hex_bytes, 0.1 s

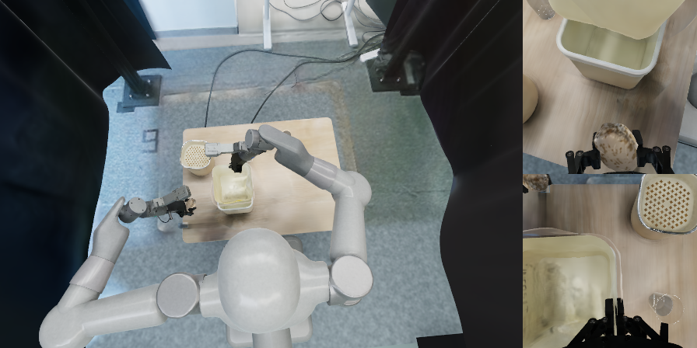R -125 980 344, -46 89 -1, -11 -4 99, 2. L -301 1082 211, 53 81 24, 42 -1 -91, 32. Camera 1292, -1 95 30, 100 1 0

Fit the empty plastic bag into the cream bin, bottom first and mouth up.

7F981381981D7FC818FFF800800800800800800FFF
